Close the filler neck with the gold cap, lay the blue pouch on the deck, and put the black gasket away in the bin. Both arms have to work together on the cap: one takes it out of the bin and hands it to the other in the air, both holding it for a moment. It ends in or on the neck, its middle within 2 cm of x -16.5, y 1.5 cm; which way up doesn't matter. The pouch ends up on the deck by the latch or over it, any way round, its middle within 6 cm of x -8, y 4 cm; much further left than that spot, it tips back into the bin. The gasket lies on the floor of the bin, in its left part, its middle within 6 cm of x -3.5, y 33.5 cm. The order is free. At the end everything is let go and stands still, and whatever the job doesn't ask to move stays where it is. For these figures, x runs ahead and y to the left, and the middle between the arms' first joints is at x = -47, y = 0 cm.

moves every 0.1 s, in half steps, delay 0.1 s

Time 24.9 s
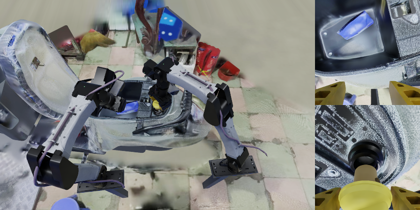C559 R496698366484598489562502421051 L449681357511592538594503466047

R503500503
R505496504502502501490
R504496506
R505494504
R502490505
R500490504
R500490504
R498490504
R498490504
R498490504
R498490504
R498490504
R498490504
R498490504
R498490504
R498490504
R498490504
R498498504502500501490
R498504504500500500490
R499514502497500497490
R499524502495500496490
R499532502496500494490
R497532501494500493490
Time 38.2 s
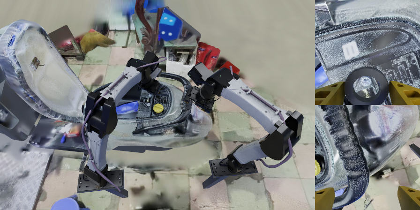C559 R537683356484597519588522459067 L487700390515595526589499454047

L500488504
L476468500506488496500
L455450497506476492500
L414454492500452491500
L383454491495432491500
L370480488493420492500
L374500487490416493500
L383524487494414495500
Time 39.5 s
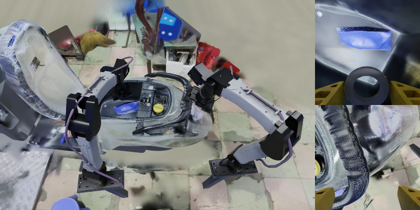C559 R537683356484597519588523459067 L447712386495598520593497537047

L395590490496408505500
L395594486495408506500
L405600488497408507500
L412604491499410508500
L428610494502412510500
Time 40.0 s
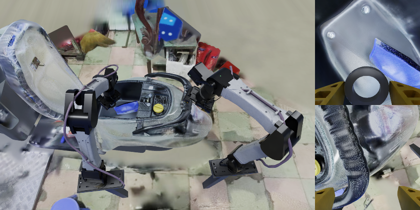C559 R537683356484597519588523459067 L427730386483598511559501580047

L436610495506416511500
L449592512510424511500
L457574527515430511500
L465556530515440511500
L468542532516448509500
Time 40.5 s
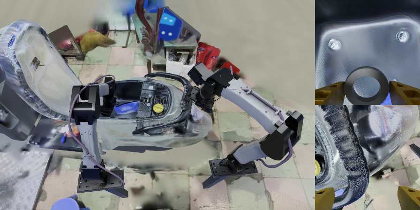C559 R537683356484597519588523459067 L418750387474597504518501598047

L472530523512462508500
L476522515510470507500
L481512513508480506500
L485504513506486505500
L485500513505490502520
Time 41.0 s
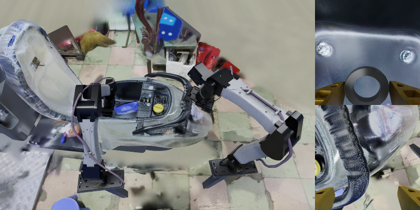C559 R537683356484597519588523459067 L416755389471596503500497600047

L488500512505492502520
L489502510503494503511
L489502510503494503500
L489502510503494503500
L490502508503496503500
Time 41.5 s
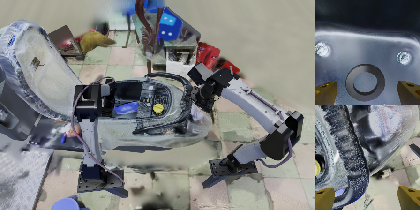C559 R537683356484597519588523459067 L416755390470595504499496600066

L489512491498496504500
L490520474492496503500
L490520474492496503500
L490518478495496502500
L489516484497496503500
L491514487497496503500
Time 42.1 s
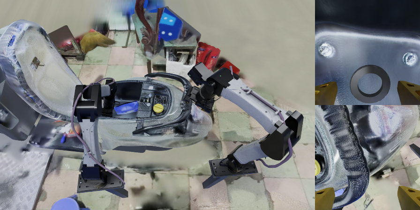C559 R537683356484597519588523459067 L415756388470595502499497600066

L490512489
L490512489
L490512489
L490512489
L490512489
L490512489
L491510491
L494508495
L496504498
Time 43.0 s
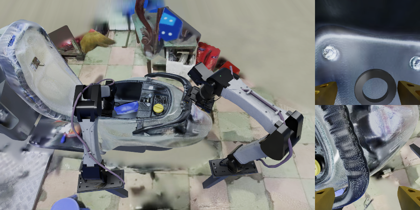C559 R537683356484597519588523459067 L415757387469595501498498600066

L498502499
L498504499
L496504498
L498502499
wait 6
L506458507509496491500
L513412515514492482500
L557374539528486462507
L600342569542482445507
L638404553532482438513
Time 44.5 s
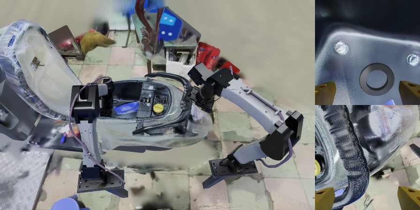C559 R537683356484597519588523459067 L416750387476597502491496600071

L660474524517482438510
L644504506506488448508
L616504501504492458500
L570500501502494472500
L543496497500498480500
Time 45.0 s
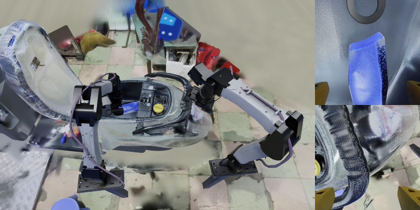C559 R537683356484597519588523459067 L437744392502599512479489597085

L532496497499500487500
L529496498500502489500
L528496497500504491500
L525496498500504491500
L525496498501504492500
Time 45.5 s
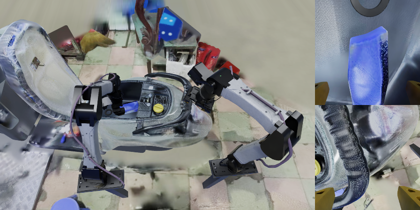C559 R537683356484597519588523459067 L438744392505599512476490597085

L527496499501504492500
L525494498501504492500
L527494499500504491500
L527494499500506491500
L527494499501506492500
L527492499501506492500
L527492499501506492500
L528504502501506492500
L528518502501506492500
L530540502500506491500
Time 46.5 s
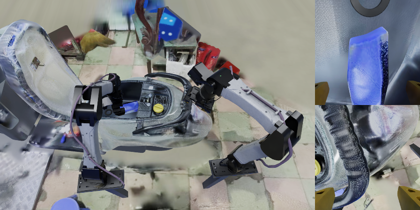C559 R537683356484597520588523459067 L438745392505599512476489596085

L531556499498506490500
L531554499497506492500
L532544497499506493500
L532524501501504492500
L530512502501504492500
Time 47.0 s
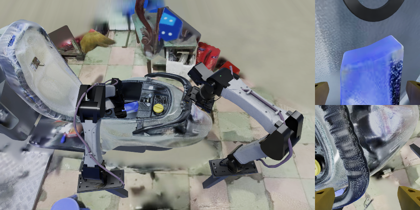C559 R537683356484597520588523459067 L439756393505599512476490597085

L527504499500504491500
L527500499500504491500
L527500499500504491500
L527500499500504491500
L527500499500504491500
L527500499500504491500
L527500499500504491500
L527500499500504491500
L527500499500504491500
L527500499500504491500
L527500499501504492500
L527500499501504492500
L525500498500504491500
L527504499500504491489
L527508499500504491489
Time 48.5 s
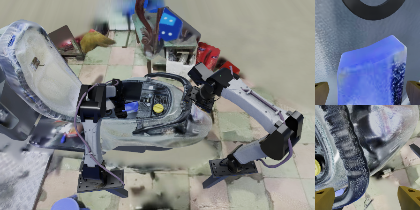C559 R537683356484597520588523459067 L439757393505599512476490597082

L526508501501504492491
L524506500501504494500
L524506500501504494500
L524506500501504494500
L524506500501506494500
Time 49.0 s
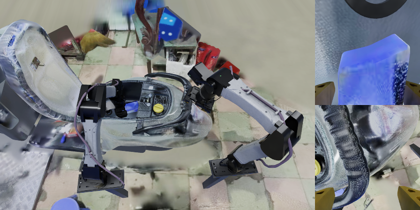C559 R537683356484597520588523459067 L439757393506599512476490596071

L524506500501506494500
L524506500501506494460
L524506500501506494460
L523506497499506493460
L521506496501504494460
L519504497500504496460
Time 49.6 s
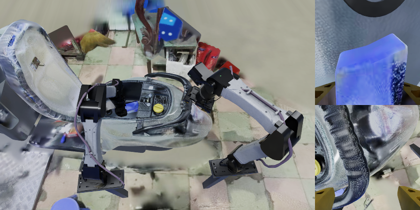C559 R537683356484597520588523459067 L439757393506599512476490596059

L519506497500504496490
L518466504504506495490
L516426509509508495490
L512366518513512495490
L505306533520516496490
L499272546528518495490
L495264550533520495490
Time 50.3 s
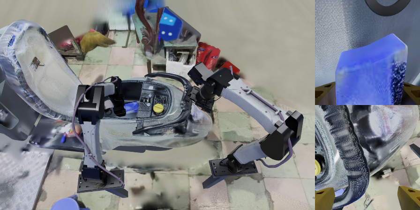C559 R537683356484597520588523459067 L440746390506600507479495598059

L489276530526520496490
L482290516521518496490
L481296513523518497490
L482294512523518497490
L488322512526514496490
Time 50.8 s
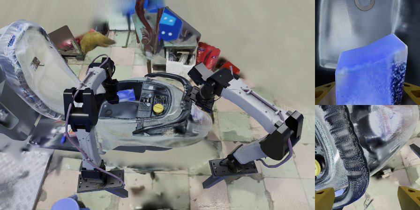C559 R537683356484597520588523459067 L437713390506600507488493599059

L490354513526512496490
L494424499512508497490
L496478489500506496490
L497486492500504496490
L499486493502504496490
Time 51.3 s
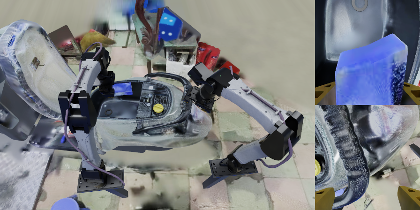C559 R537683356484597520588523459067 L436700390507599510493491599059

L498486495502504495490
L498484495
L498482495
L498482495
L497482497
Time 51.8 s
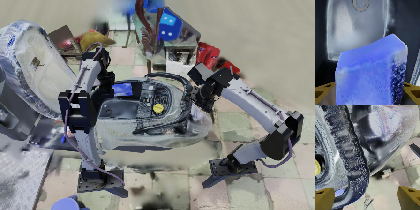C559 R537683356484597520588523459067 L436700390507599509494492599059

L497482497
L497482497
L497482497
L497482497
L497482497
L501484498
L503484499
L503484499
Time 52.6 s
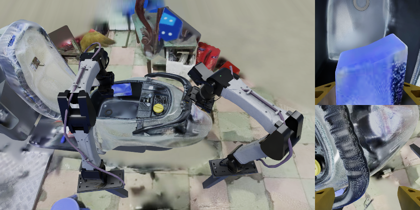C559 R537683356484597520588523459067 L435700390509599509494492600059

L501484498
L532472508509504500490
L561462516513510499490
L613464518513518499490
L657468518513524499490
L670482513508524501490
L662500509504522502490
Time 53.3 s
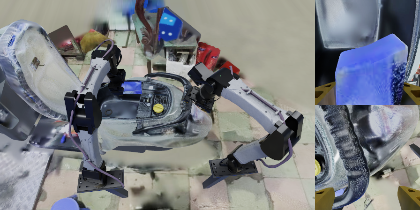C559 R537683356484597520588523459067 L453696391511599513508486599059

L635516512503516503490
L613520516505510502490
L581528521
L558534522
L535530520503494503490
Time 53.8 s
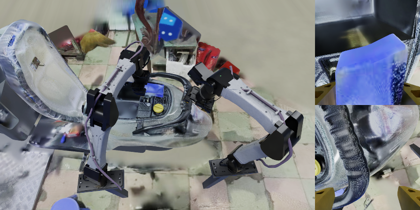C559 R537683356484597520588523459067 L479701392513599510522487597059

L526520520505494502490
L515518511503494503490
L509520500499496506490
L506518496498496505490
L505518498498498505490
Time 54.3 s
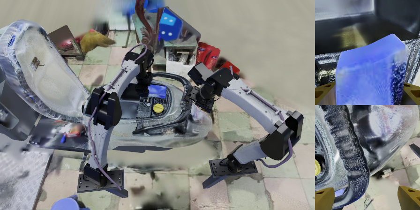C559 R537683356484597520588523459067 L481705393512599509520488597059

L505514498
L505514498
L506510501
L506510501
L506508501
L506508501
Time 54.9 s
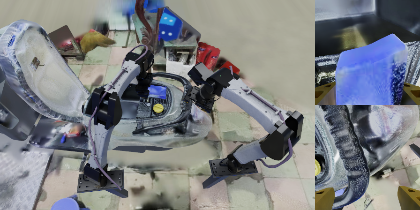C559 R537683356484597520588523459067 L481706393512599508520489597059

L506508501
L506506501
L507508499
L506506501
L506508501
L506506501
L506506501
L506506501500498504522
L506506501501498503522
L508506501503498503519
L506508501
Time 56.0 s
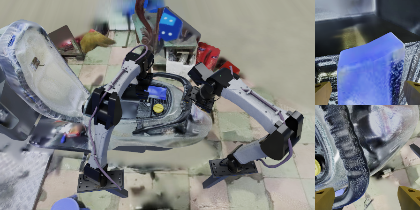C559 R537683356484597520588523459067 L481706393512599508520489597079

L507508499
L505508498
L507476503504498502500
L509446509508498501500
L500394500514498498500
L491364487520498496500
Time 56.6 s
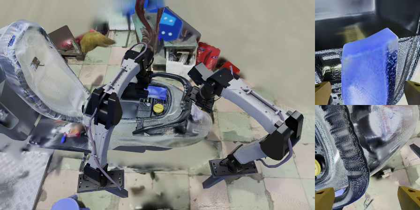C559 R537683356484597520588523459067 L481701393512599509520488597080

L464394453511498500500
L446410434509498500500
L447434437506498501500
L457456459505498502500
L478496486500500504500
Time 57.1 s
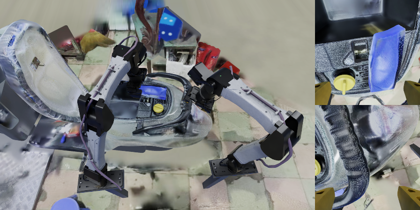C559 R537683356484597520588523459067 L474685381512599510519487597080

L490524498495500506500
L494522504498500505500
L494516504
L496514505
L494512504
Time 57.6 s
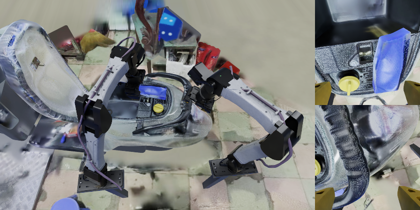C559 R537683356484597520588523459067 L473686380512599509519489597080

L496510505
L496510505
L496510505
L496510505
L496510505
L496510505
L496510505
L494510504
L494508504
L497506503
L497504503
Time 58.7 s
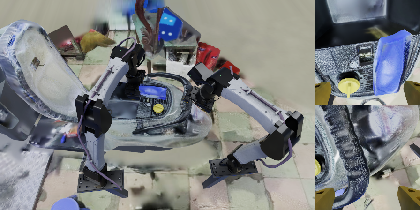C559 R537683356484597520588523459067 L473686380511599509519489597080

L497504503
L497504503
L497504503
L497504503
L498504504
L499504502
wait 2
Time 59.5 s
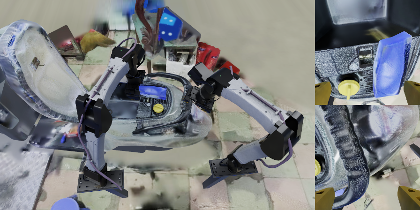C559 R537683356484597520588523459067 L472687380510599509520489598080

hold
hold
hold
hold
hold
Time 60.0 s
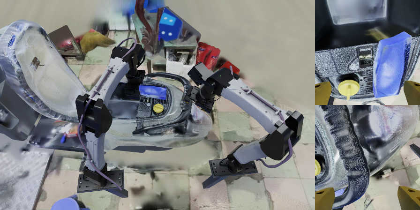C559 R537683356484597520588523459067 L472687380510599509520489597080

hold
hold
hold
hold
hold
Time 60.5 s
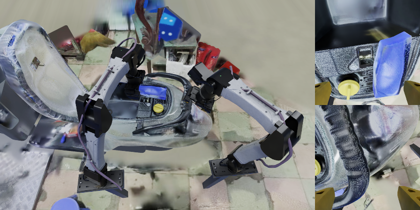C559 R537683356484597520588523459067 L472687380510599509520489597080

hold
